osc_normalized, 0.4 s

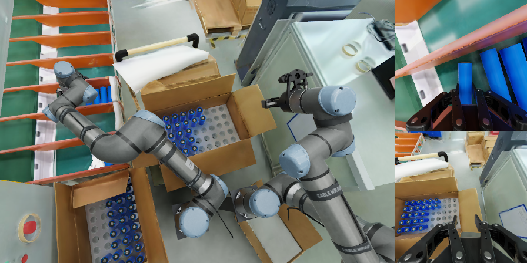R 382 -223 449, 48 -2 -88, -1 -100 2, 50. L 759 680 65, 9 31 -95, -29 -90 -32, 35. Camera 96 220 1083, 32 -18 -93, -23 -97 11

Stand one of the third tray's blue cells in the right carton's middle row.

[0.000, 0.000, 0.000, 0.000, 0.000, 0.000, -0.13, 0.010, -0.004, 0.421, 0.113, -0.004, 0.062, 1.00]
